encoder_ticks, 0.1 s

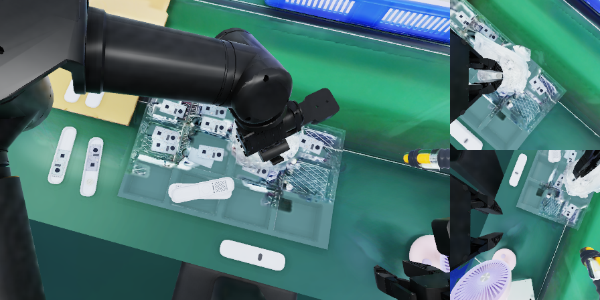R joints 68 -93 -63 -152 -153 45 -71, 215 -222 134, 16 7 -98, 37 -93 0, 49. L joints 67 155 59 -103 134 51 34, 410 61 77, 16 -7 -99, -76 -64 -7, 17. Camera 210 111 692, 27 6 -96, 25 -97 1
2823,991,1329,322,311,2564,1244,49,2814,3806,2723,875,3571,2634,2436,17

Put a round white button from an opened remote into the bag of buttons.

2823,991,1329,322,311,2564,1244,49,2822,3810,2719,879,3567,2627,2439,3
